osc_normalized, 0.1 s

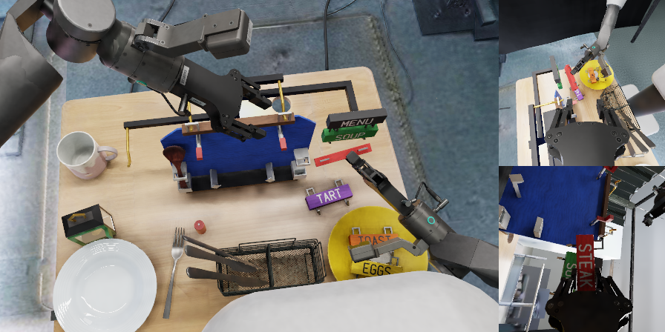R 357 -186 201, 78 61 16, -33 19 92, 30. L 369 -9 384, -24 -77 -60, -96 29 1, 43. Camera 96 43 912, 36 -5 -93, -13 -99 0

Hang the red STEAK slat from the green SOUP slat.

[0.005, -0.029, -0.064, 0.054, 0.083, -0.032, 1.00, -0.002, -0.003, 0.001, -0.004, 0.003, -0.001, -0.20]
